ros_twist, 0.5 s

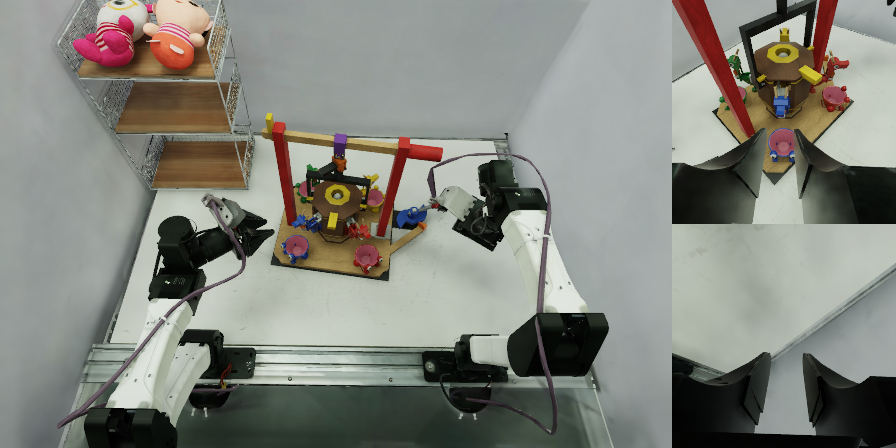R 271 -351 185, 34 -12 -93, 79 -51 35, 33. L 253 176 236, 61 -79 -9, -79 -61 0, 29. Camera -160 31 953, 51 -2 -86, 1 -100 3

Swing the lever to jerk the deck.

right_twist: {linear: {x: 0.190, y: -0.022, z: -0.037}, angular: {x: -0.08, y: 0.32, z: 0.91}}
right_gripper: {position: 0.034}
left_twist: {linear: {x: 0.000, y: 0.000, z: 0.000}, angular: {x: 0.00, y: 0.00, z: 0.00}}
left_gripper: {position: 0.029}
